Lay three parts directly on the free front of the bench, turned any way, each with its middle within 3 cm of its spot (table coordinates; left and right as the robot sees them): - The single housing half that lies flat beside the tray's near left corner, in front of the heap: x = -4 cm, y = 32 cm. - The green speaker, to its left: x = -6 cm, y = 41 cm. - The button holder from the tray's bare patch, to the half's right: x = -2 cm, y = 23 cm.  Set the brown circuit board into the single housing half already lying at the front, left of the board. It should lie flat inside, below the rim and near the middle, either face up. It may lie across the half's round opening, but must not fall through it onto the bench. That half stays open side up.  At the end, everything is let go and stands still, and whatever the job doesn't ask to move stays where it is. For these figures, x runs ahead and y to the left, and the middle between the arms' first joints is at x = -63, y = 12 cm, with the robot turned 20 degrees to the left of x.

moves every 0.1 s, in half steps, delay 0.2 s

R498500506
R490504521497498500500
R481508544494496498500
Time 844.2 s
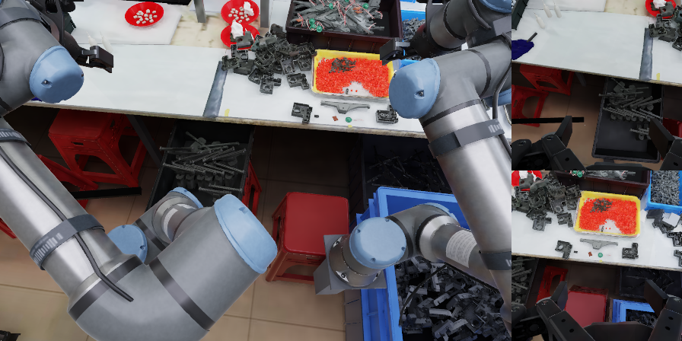C562 R583630394498587550600501502088 L400629388497587549600501503088

R468516568490494497500
R459524591487494497500
R447538610484492497500
R441554626483490496500
R435572637481488494500
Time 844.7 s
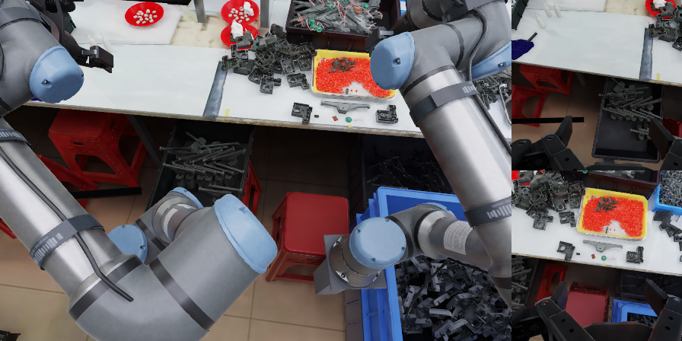C562 R576634410498590543600500506088 L400629388497587549600501503088

R430592646478488495500
R426614650477488496500
R428636649477488496500
R428654642477488496500
R432668631477488496500
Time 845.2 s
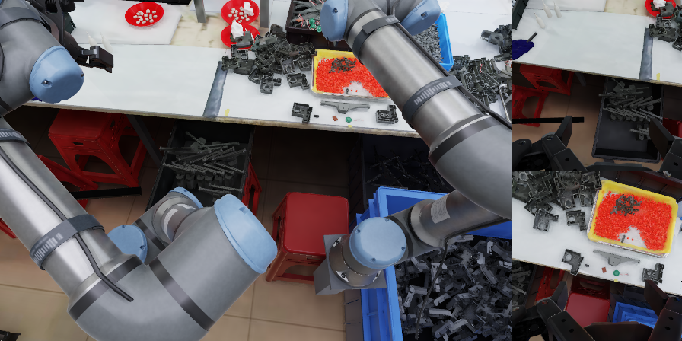C562 R562653439498596528599497515088 L400629388497587549600501503088

R437680620479488497500
R443684604480490499500
R450682586481490497500
R458674570481492497500
R467658554486492498500
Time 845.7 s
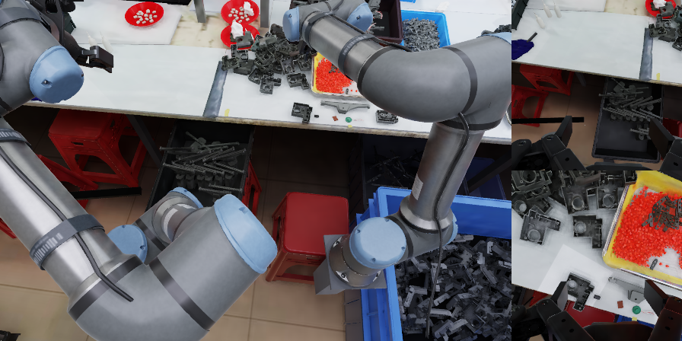C562 R547697469499600510597499524088 L400629388497587549600501503088

R475632539487494500500
R481600526492494501500
R487562515494496500500
R492528506
R497506503
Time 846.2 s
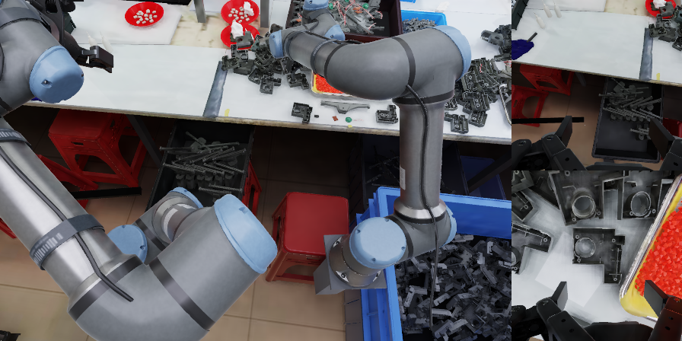C562 R542724477500600501596500529088 L400629388497587549600501503088

hold
hold
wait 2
R501504498500502500460
R503508497500502500460
R504510495500502500460
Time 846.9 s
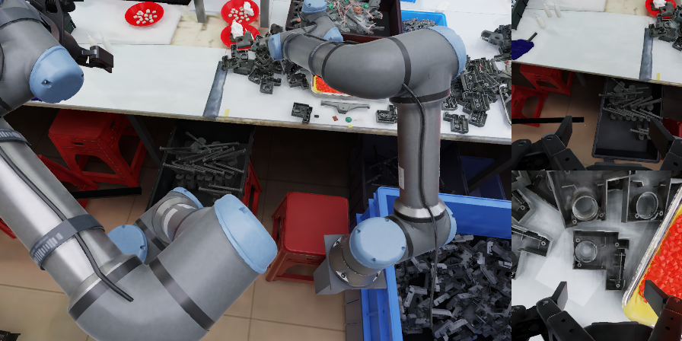C562 R541726478499600500596500529087 L400629388497587549600501503088

R507512495498502499460
R507512495498502499460
R505512497500502500465
R505510497500502500475
R505512497500502500489
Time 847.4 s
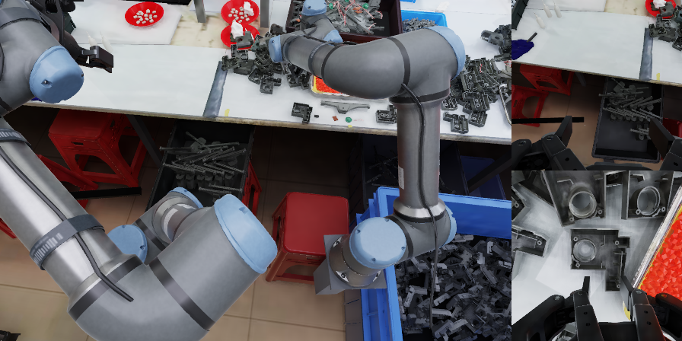C562 R542728477500600500596500528030 L400629388497587549600501503088

R504510498
R503510500
R503514500
R503516500
R504516498
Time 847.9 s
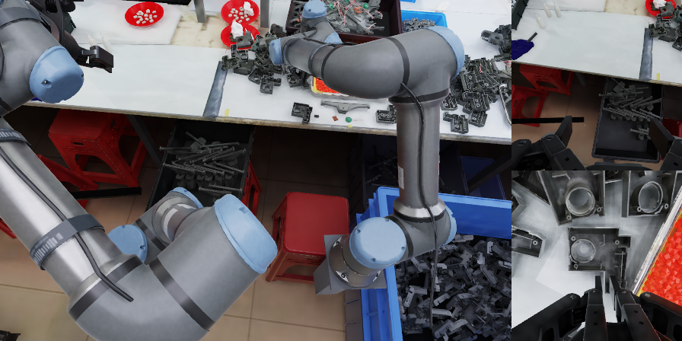C562 R542730477500600500596500527012 L400629388497587549600501503088

R504512498
R504508498
R503506500
R503504500500500500488
R503502500500500500488
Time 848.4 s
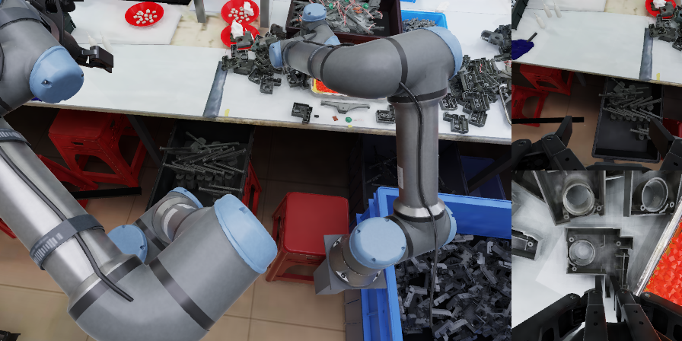C562 R542732477500600500596500527012 L400629388497587549600501503088

R503500500500500500488
hold
R496500489
R490498481
R485498474
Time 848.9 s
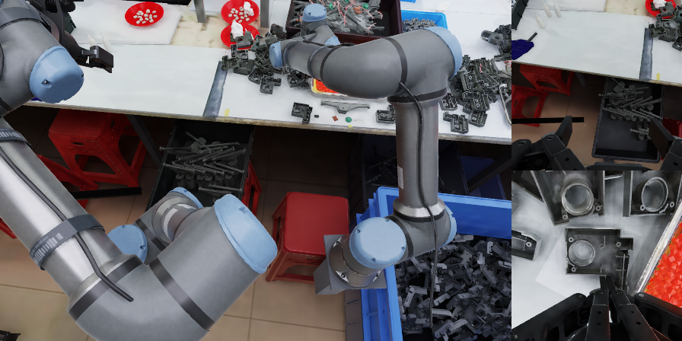C562 R543733477500600500596500527002 L400629388497587549600501503088

R484498476
R489494485
R494492495
R497474497
R495458496
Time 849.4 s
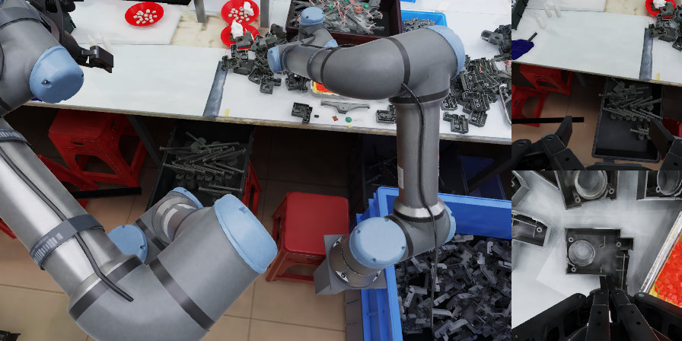C562 R540733472500600500596500527002 L400629388497587549600501503088

R492436485
R488426474
R490446478
R495476490
hold
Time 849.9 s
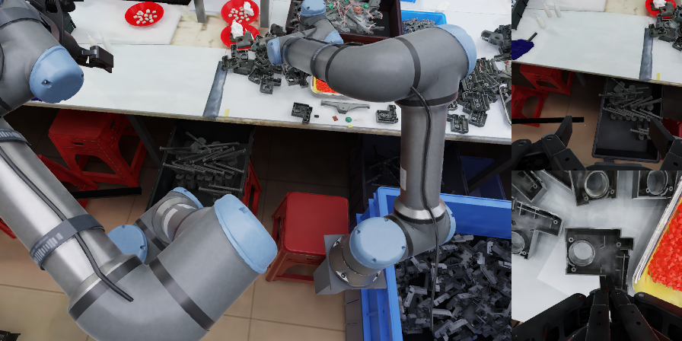C562 R539720468500600500596500527002 L400629388497587549600501503088

hold
R471502491
R399506464500498500498
R319512426500494500498
R275512394500492500498
R291510384500494500498
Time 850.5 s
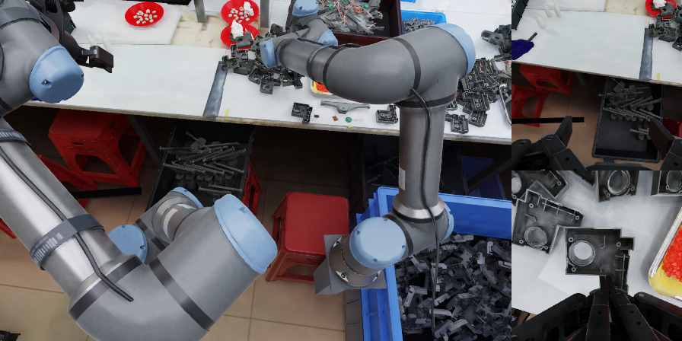C562 R523722463500600500596500529002 L400629388497587549600501503088

R354506409
R433502455
R484500488
hold
hold
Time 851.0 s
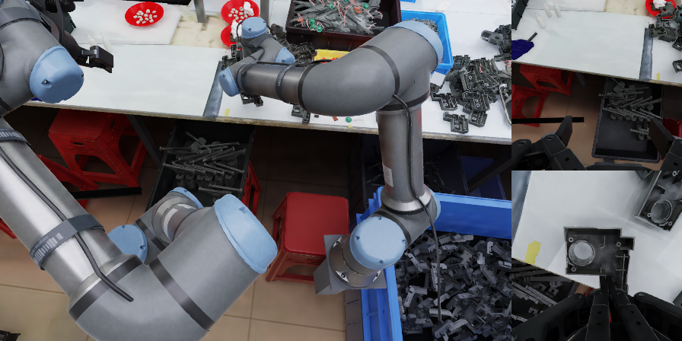C562 R494723446500600500595500531002 L400629388497587549600501503088

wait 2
R500508500
R500520500
R500530500
R500532500
R500530500
R500522500
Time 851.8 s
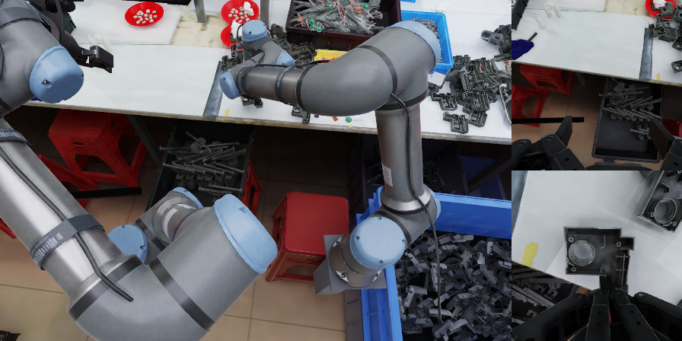C562 R494726446500600500595500531002 L400629388497587549600501503088

R501520498
R501518498
R501518498
R500514500
R500510500
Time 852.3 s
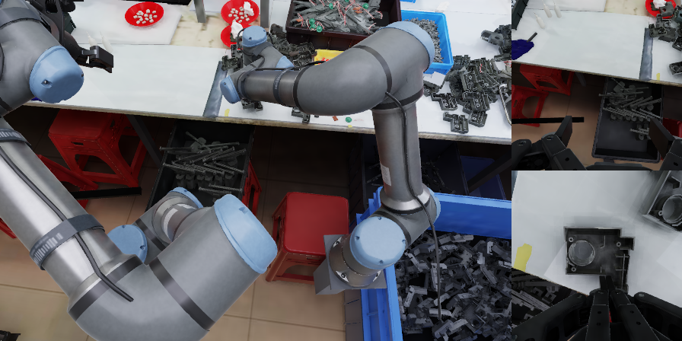C562 R494731446500600500595500531002 L400629388497587549600501503088

R500508500
R501506498500500500514
R501504498500500500510
R503498500500500500510
R502492501
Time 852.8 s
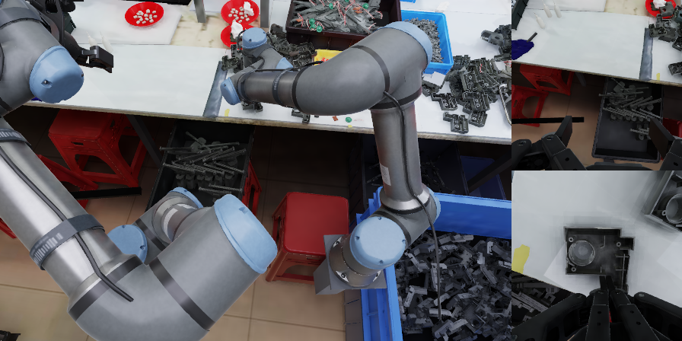C562 R494732446500600500595500531012 L400629388497587549600501503088

R508472499500500500511
R516454500500500500512
R513462500500500500511
R504482501
hold
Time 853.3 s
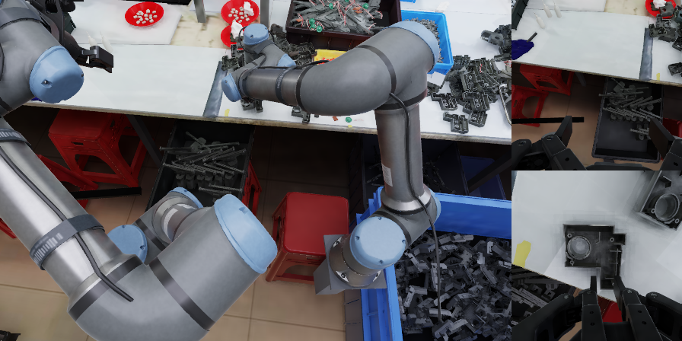C562 R496726446500600500595500531023 L400629388497587549600501503088

hold
R536500504
R630502512500498500500
R749508505500496500500
R829512480500494500500
R724508476
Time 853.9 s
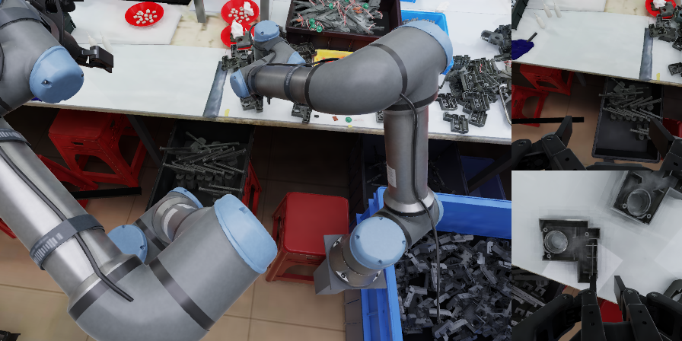C562 R517727447500600500595500532023 L400629388497587549600501503088

R712508453500496500500
R693510439
R698510430500496500500
R587504464
R522502490
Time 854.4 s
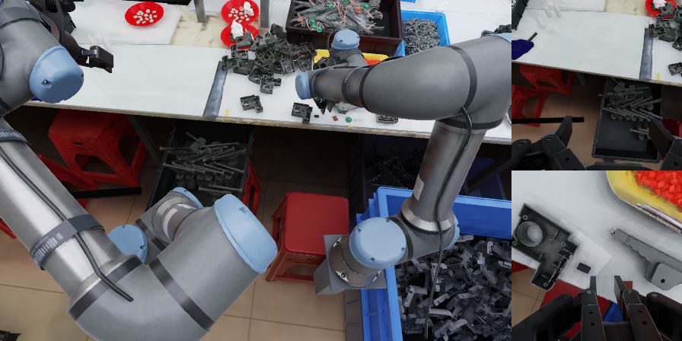C562 R570729436500600499594500535023 L400629388497587549600501503088

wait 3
R500504506500502500500
R500506513
R498508517500504500500
R498506511
R500508506
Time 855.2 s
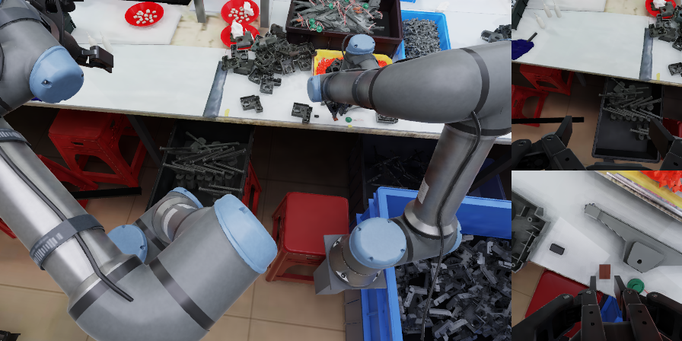C562 R573730436500600500594500535023 L400629388497587549600501503088

R502510501
R502512501
R501512498
R500512500
R501512498
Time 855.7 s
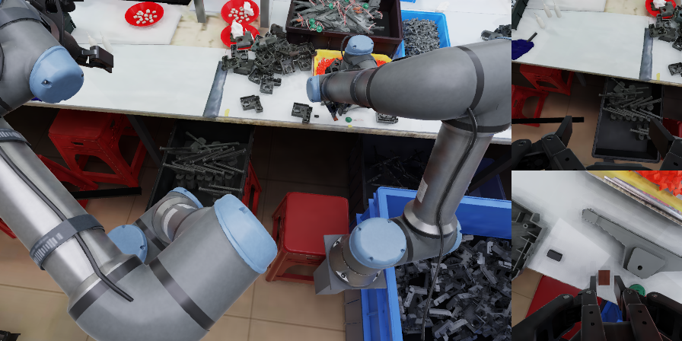C562 R573732437500600500594500534023 L400629388497587549600501503088

R500510500
R501508498
R500508500
R500508500
R500508500
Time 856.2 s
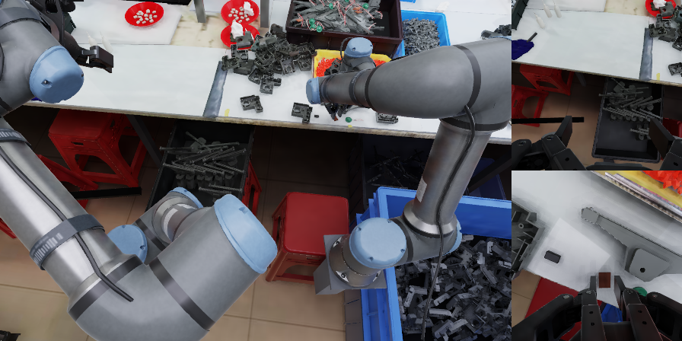C562 R573734437500600500594500534023 L400629388497587549600501503088

R501506498
R501506498
R501506498
R500508500
R500508500
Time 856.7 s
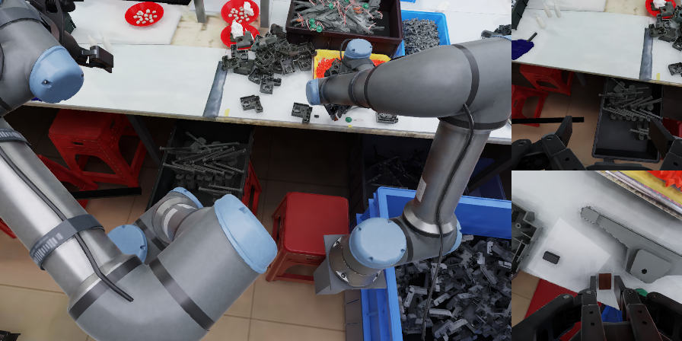C562 R573735437500600500594500534023 L400629388497587549600501503088

R500508500
R501506498
R501504498
R501504498
R500504500
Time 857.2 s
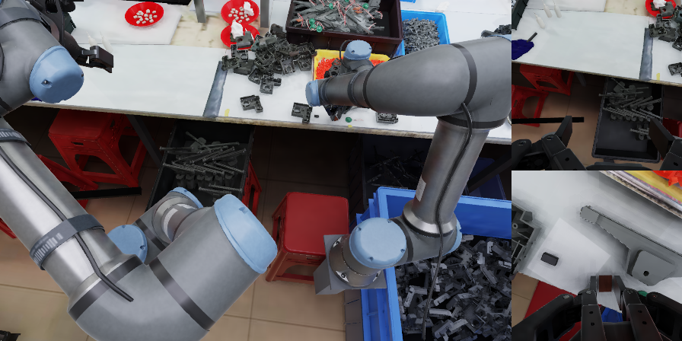C562 R573736437500600500594500534023 L400629388497587549600501503088

R500504500
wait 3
R500500500
R500498500
R500498500500500500479
R500498500500500500479
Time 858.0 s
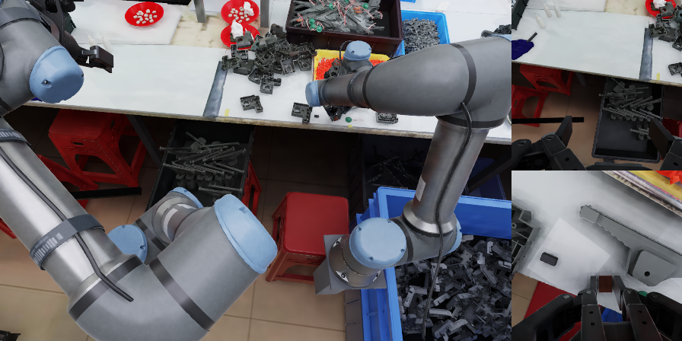C562 R573737437500600500594500534023 L400629388497587549600501503088

R500498500500500500479
R500492500500500500487
R499492502500500500488
R499486502500500500488
R493472502
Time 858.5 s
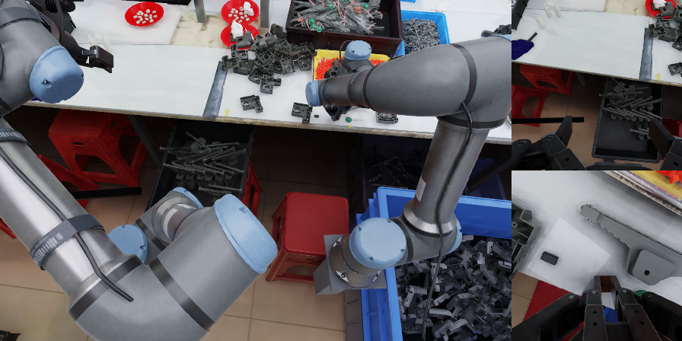C562 R573736436500600499594501534015 L400629388497587549600501503088

R490458502
R485454503
R485462503
R489478501
R494490500
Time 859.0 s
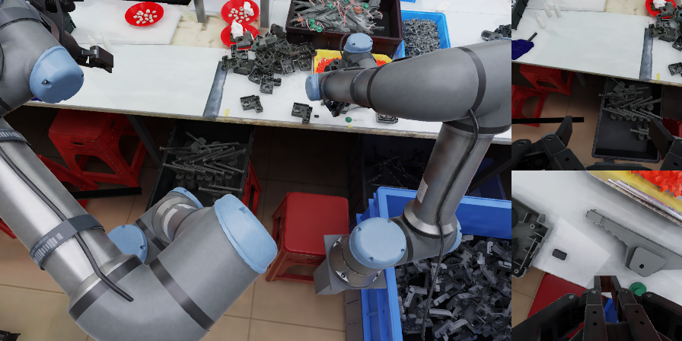C562 R571729436500600499594501534015 L400629388497587549600501503088

hold
hold
R443502514500494500490
R338510532500484500490
R293516535500480500490
R364512517500488500490
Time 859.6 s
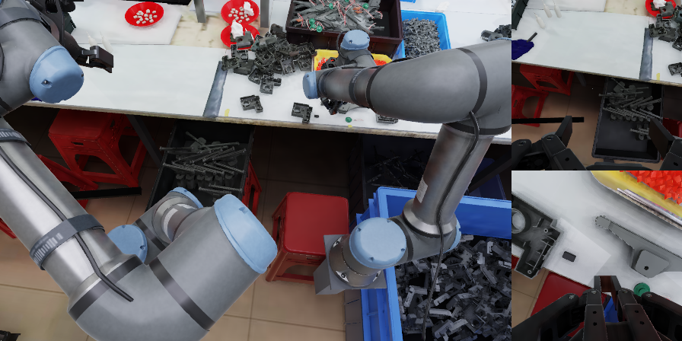C562 R564728438500600499593500536015 L400629388497587549600501503088

R458504503
hold
hold
hold
R500502500
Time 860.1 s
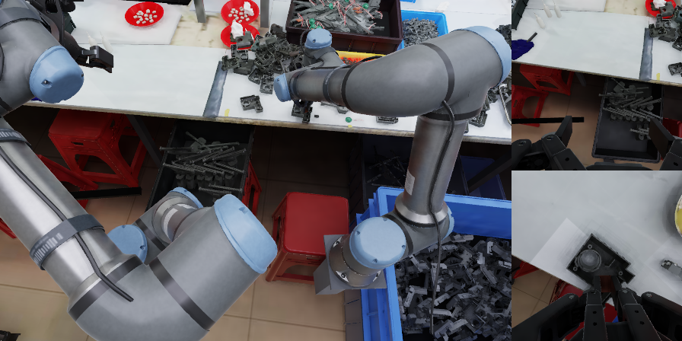C562 R543730441500600500591500542015 L400629388497587549600501503088

hold
R500504500
R501506498
R501508498
R500508500
R500508500
R500506500
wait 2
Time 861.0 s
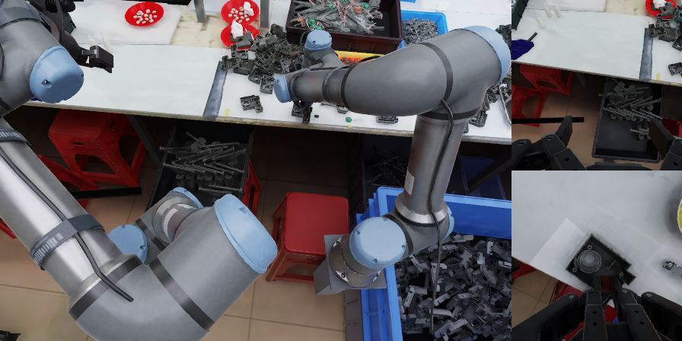C562 R543731441500600500591500542015 L400629388497587549600501503088

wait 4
R500500500500500500514
R500500500500500500510
R500500500500500500510
hold
R500494500
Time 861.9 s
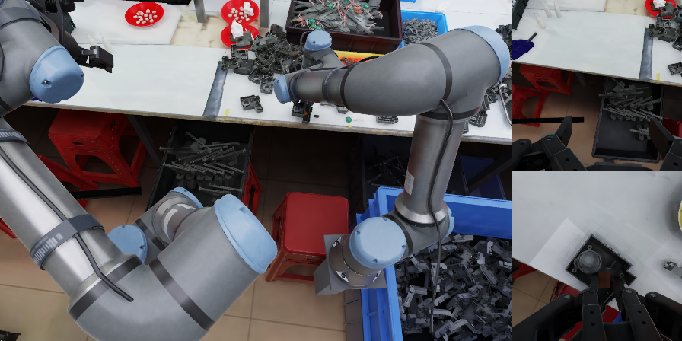C562 R543731441500600499591500542026 L400629388497587549600501503088

R500490500
R502474494500500500490
R505458491502500501490
R504466493502500501490
R503484497
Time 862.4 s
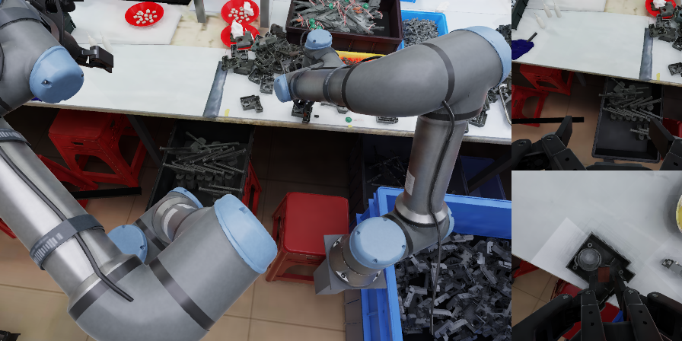C562 R543728440500600499591501542015 L400629388497587549600501503088

hold
hold
R520500520500512500500
R576500568500540500500
R652506620500576500500
R712510643500596500500
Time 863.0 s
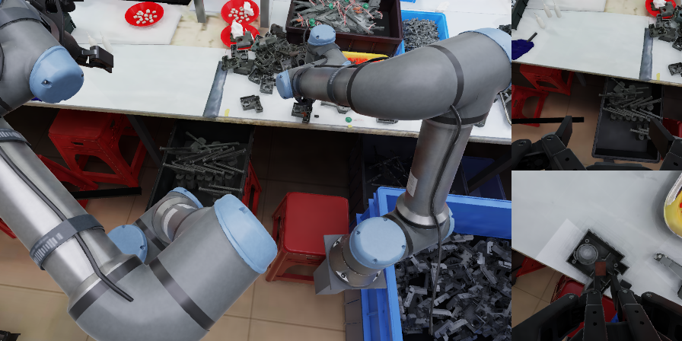C562 R546726442499600500593501538015 L400629388497587549600501503088

R723516624500594500500
R669512579500568500500
R585508533498532499500
R520502507498508499500
hold
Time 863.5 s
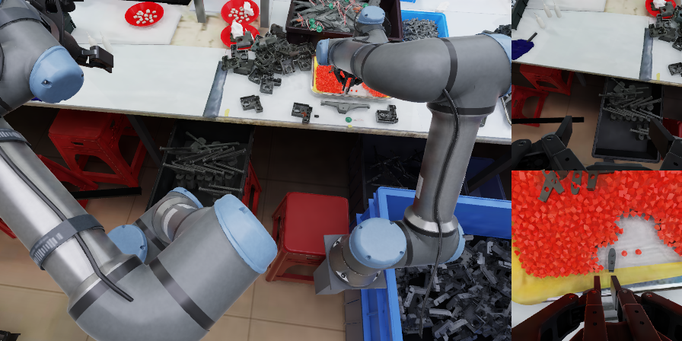C562 R586728467499600500597501477015 L400629388497587549600501503088

hold
hold
R502504510500498500500
R504508520500494500500
R508512525500494500500
R509512521500494500500
